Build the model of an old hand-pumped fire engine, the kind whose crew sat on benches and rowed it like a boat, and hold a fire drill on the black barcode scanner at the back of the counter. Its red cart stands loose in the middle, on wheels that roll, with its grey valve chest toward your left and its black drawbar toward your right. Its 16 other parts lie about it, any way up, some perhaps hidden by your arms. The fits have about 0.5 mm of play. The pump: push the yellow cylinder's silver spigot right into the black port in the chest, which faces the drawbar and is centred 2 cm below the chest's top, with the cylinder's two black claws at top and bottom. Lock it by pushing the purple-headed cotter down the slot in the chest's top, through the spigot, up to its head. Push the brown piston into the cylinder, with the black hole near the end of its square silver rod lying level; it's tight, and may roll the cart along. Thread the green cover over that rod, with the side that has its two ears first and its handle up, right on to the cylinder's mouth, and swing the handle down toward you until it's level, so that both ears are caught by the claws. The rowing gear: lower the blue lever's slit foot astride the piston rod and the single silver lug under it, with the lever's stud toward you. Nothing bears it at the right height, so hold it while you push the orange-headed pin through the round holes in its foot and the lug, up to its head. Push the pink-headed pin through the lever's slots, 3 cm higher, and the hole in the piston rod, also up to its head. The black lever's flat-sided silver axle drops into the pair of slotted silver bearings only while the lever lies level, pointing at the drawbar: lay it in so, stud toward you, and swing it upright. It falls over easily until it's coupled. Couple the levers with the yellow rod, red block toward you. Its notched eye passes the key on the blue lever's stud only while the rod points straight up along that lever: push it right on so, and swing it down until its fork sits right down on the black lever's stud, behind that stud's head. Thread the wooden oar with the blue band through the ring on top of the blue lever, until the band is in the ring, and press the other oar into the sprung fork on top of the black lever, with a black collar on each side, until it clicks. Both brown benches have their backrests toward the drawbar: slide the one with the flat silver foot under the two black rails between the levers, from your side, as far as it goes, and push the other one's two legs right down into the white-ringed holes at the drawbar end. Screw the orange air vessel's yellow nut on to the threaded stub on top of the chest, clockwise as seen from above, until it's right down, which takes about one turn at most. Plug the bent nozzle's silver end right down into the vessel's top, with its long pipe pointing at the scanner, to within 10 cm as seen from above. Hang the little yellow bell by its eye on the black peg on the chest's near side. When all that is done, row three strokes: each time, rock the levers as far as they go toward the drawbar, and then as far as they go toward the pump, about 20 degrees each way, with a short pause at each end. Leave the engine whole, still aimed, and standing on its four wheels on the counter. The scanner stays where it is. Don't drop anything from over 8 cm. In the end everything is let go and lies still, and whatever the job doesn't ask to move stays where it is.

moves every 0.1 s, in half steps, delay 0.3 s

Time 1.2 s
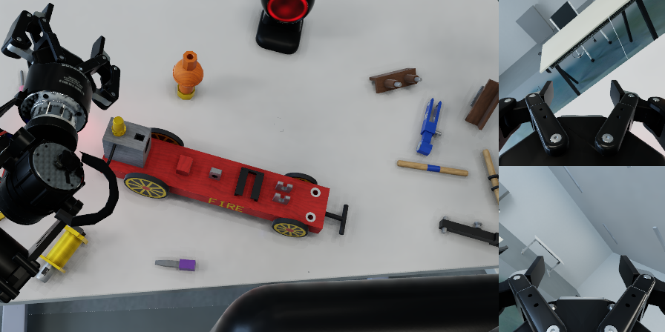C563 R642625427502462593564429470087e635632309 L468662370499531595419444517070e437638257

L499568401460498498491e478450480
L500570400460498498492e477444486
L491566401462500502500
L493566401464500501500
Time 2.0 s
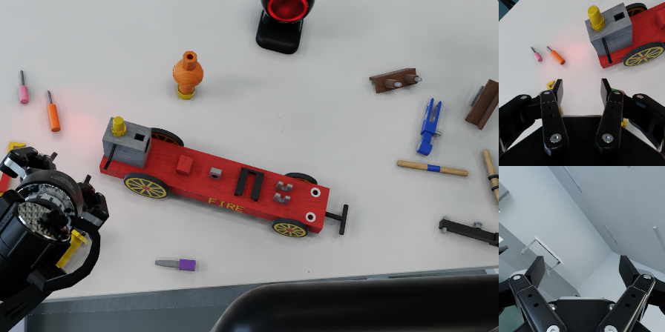C563 R642625427502462593564429470087e635632309 L468691329499578562416465542050e430623246

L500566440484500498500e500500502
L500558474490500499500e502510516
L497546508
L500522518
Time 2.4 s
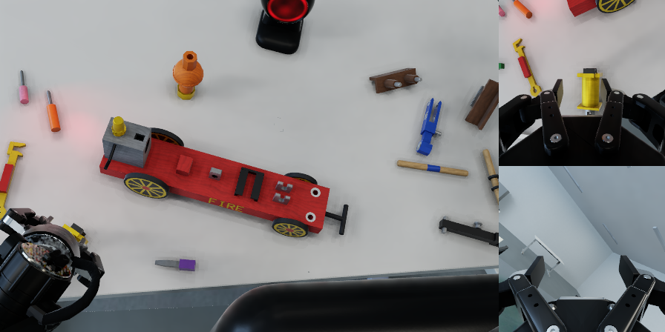C563 R642625427502462593564429470087e635632309 L468705312498588548416473547050e430621244

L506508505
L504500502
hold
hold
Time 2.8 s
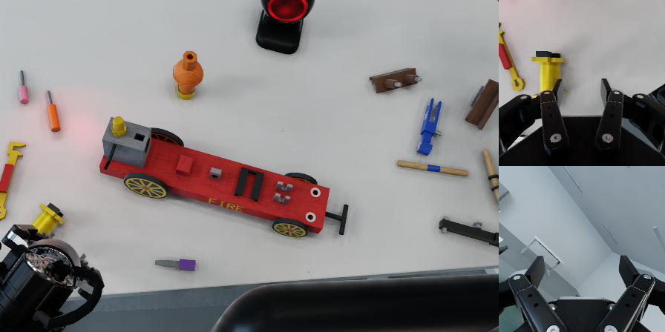C563 R642625427502462593564429470087e635632309 L467713310498589545416474548050e430624246

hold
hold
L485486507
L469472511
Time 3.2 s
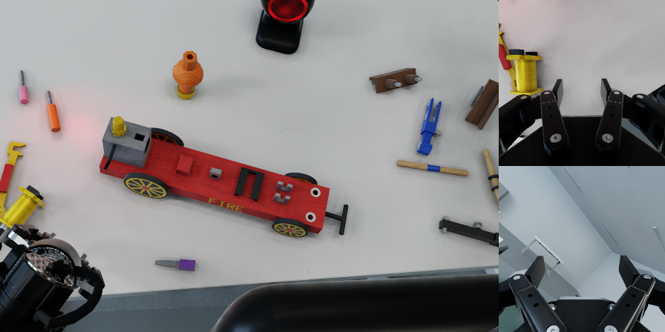C563 R642625427502462593564429470087e635632309 L467713311498589545416474548050e430624246

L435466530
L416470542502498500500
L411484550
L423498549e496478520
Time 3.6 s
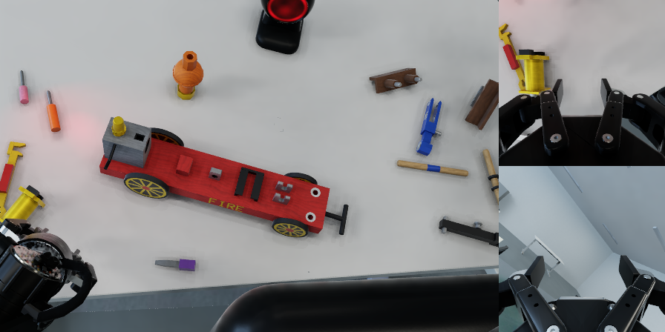C563 R642625427502462593564429470087e635632309 L464710312499589545416475548050e429620246

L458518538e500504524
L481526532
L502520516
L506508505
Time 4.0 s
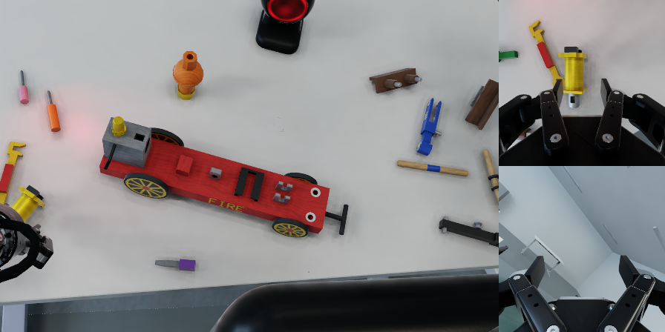C563 R642625427502462593564429470087e635632309 L449709320499589545415475547050e428613248

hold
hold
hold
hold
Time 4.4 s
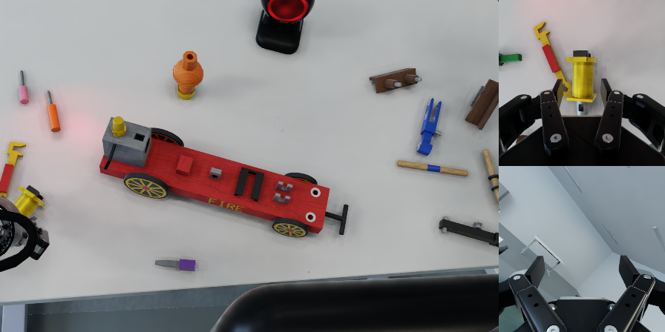C563 R642625427502462593564429470087e635632309 L448712323498589546415474547050e428616251

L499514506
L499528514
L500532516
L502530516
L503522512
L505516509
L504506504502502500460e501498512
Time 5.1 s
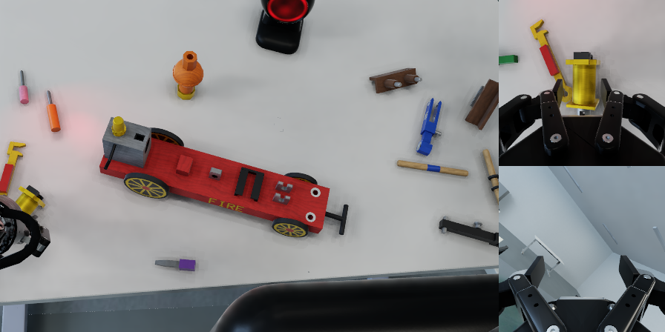C563 R642625427502462593564429470087e635632309 L447717326498589546416474547050e429620252

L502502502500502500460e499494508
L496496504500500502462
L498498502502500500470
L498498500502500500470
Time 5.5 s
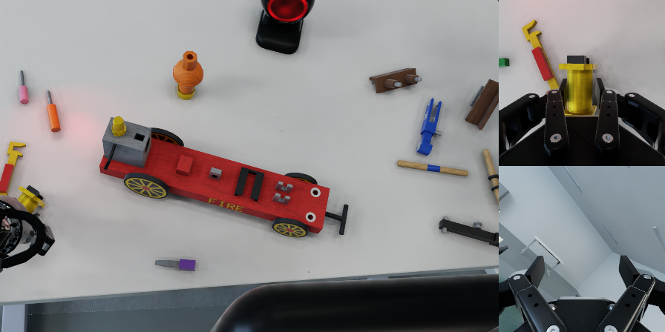C563 R642625427502462593564429470087e635632309 L448720327499589546416474547034e430623254

L498500498500500500470
L498490498
L498480498
L500464500
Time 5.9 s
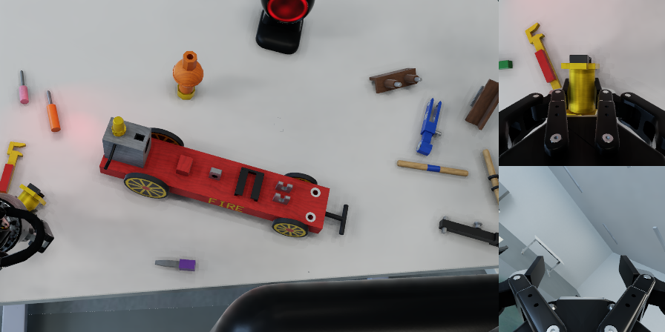C563 R642625427502462593564429470087e635632309 L448719327499588547416474547031e430622255

L500454502
L498468504
L497486506e497484506
Le499492508
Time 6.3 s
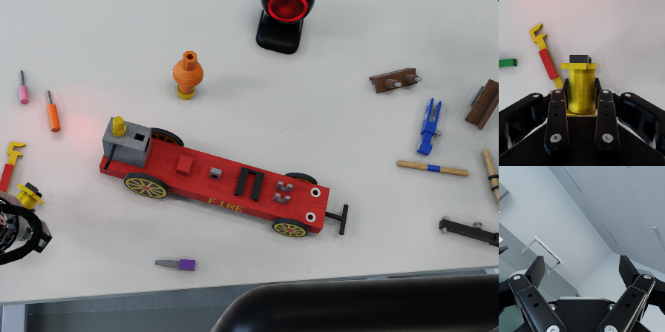C563 R642625427502462593564429470087e635632309 L448716326499589546416474547031e429620254

L499494508
L499496506
L500498504
hold
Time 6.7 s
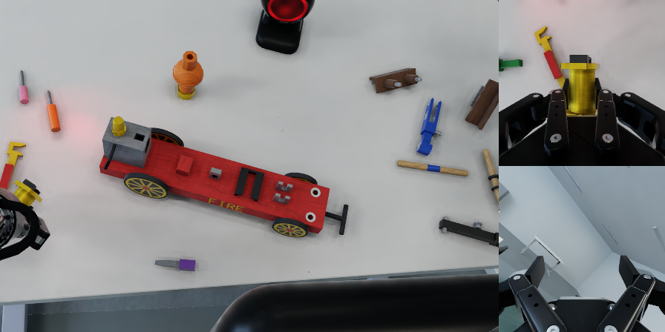C563 R642625427502462593564429470087e635632309 L448713326499589546416474547031e429616254

hold
R484518478492498499500 L504476500500502500490
R466536455486496499500 L508452503498504502490
R456556430476494496500 L517424508498514504490
R453568419469494493500 L529408513496524504490
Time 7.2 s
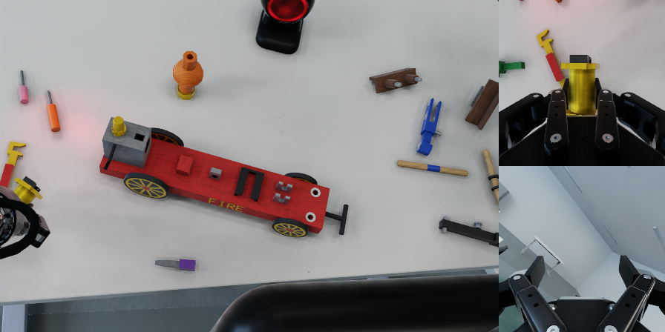C563 R641625427502463593564429471087e637632307 L448712327499589546416474548031e428615254

R448566415463490492500 L533400517495532506490
R448568415458488494500e555492427 L534398521497536508490
R447562419459488492492e544488438 L546406522497538508490
R449566419457488492492 L558414526497540506490e511438537
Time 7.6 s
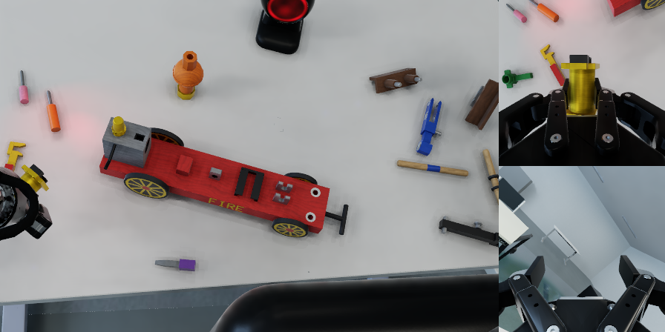C563 R632634416498477597563424483087e650634296 L452700327502590543421475556031e428608253

R447562423455488492483 L573418539499546506490
R451556425457488492487 L586420550503550506490
R449554425456486494482 L596446549504550502490
R451556427455486492488 L597472541502548502490
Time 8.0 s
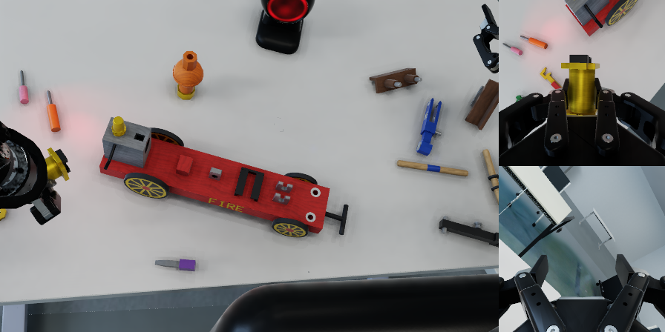C563 R621648400489508599559421513081e660630284 L460685327509593535439477576031e428599257

R449550429455486492482 L597494531498546502490
R446544431456486494487 L600502530498546500490
R446544431456484494482 L598516529498544500490e550486583
R446546433456484494488e491420553 L598526527500544500490e558484584
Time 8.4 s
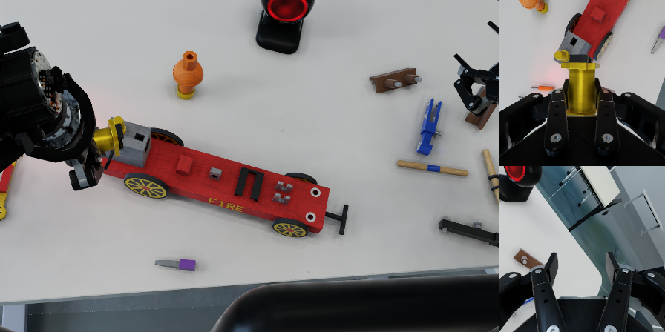C563 R611661384482542589553428544060e664624281 L477675335517593531469475592031e432594270

R450536439461484492482 L588540530504540500490
R451522449467484493487 L578558526502536500490
R445530445466486495490 L555570511498528500490
R440540438462484494500 L540568504498522500490e546518545
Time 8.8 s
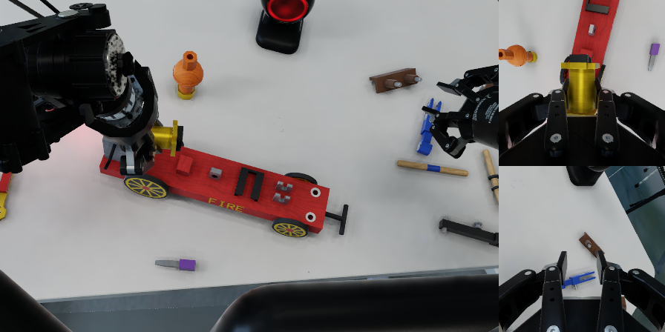C563 R598677365476575562543451576036e662613289 L498679342527594523502476597031e442594287

R436542436464484495500 L520566502498512500490e537512534
R434546431466484495500 L511558507500508500490
R435552427468484497500 L501550506
R437554426470486497500 L492552497
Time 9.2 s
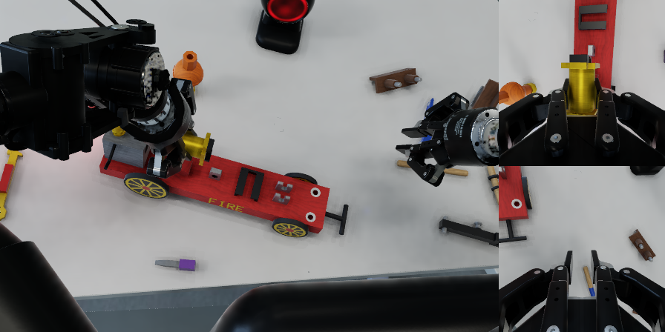C563 R590686352474589538534471589024e656603299 L508690345531593518518475595031e450598297

R450556439476490498500 L494532495
R456556454482492498500 L498514496e513492509
R470556473490496499500e451514527 L500504498e515484509
R481554484e456506524 L502498504
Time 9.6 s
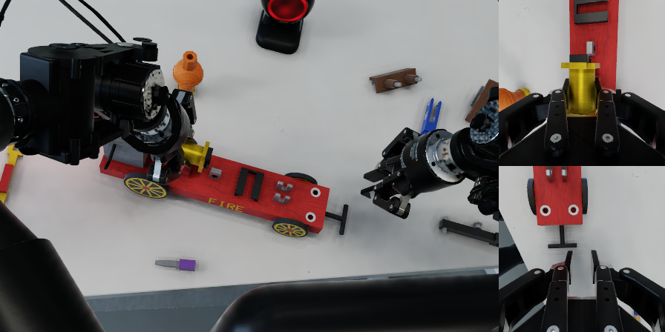C563 R576697336474596512525495597024e643603311 L508701346532593518522475594031e454602300

R492526503 L504496504
R494506501
hold
hold
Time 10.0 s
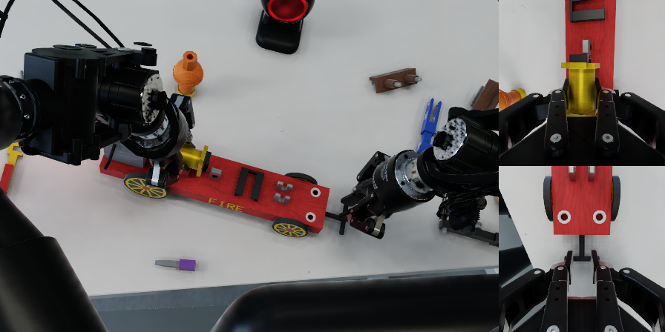C563 R572708331475597505523501597024e636606316 L508702346532593517522475594031e455601301

hold
hold
hold
R496516502
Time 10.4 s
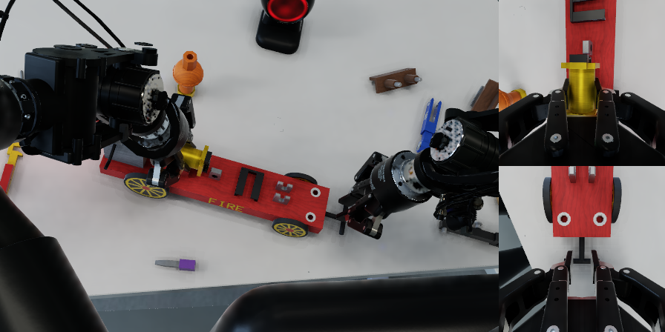C563 R571708331475597505522500598024e634607316 L508702346532593517522475594031e455601301

R494530503
R492538499
R492536497e464504515
R494528497e464492515
R493514505
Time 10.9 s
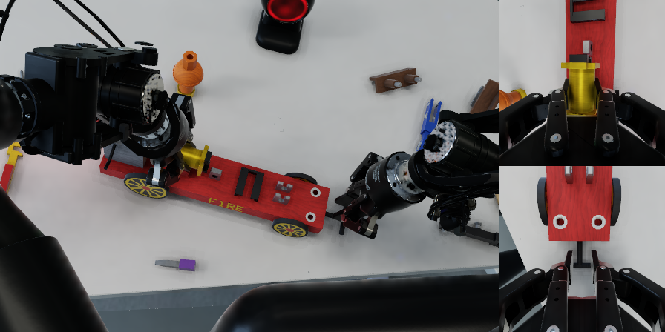C563 R570712332475597506522500598024e633608317 L508702346532593517522475594031e455601301

R493506505502500500476
R498502500500500500476
R500502498500500500487
R500502498500500500492
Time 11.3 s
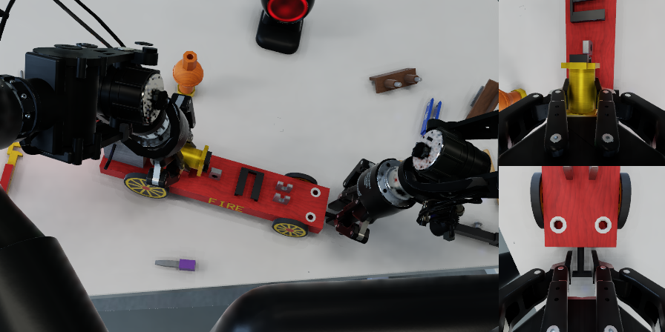C563 R569716332475597505522500598024e628609319 L508702346532593517522475594031e455601301

R500502498500500500492
R500502498500500500492
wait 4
L500500500500498500490
L500502502498496500490
hold
L498502500
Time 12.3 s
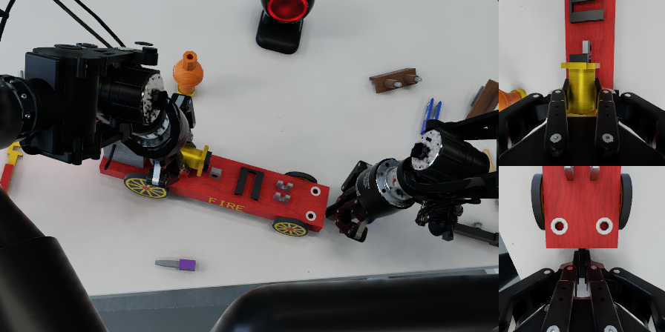C563 R569716332475597506522500598008e628609319 L508702346532593517521475595031e455601301

L494500499e508488503
L492500501e508486503
L491498507
L491498507
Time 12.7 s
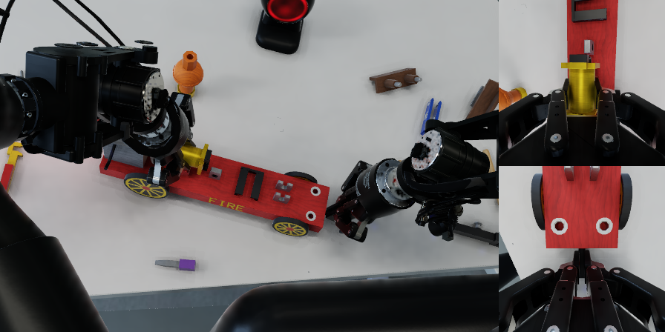C563 R569716332475597506522500598008e628609319 L508702346532593517520476595031e456601301

L490500503
L488500503
L484500504
L479500506e504488500
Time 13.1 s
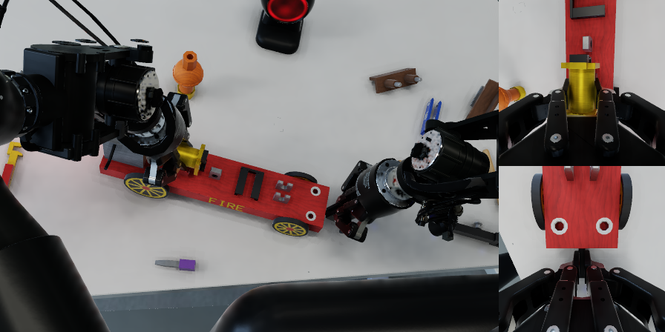C563 R569716332475597506522500598008e628609319 L507702346532593517521476595031e456599302

L479504508e506488503
R504502498 L479504512
R504500498 L487500511
L485500509
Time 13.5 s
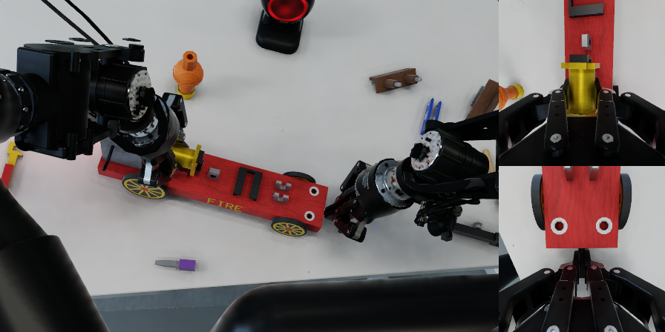C563 R568716332474596506522500598008e627609319 L504702346532593516521477595031e456599301

R504502500 L487502507
L485502505
L485502505e506492503
L485502505e508490503
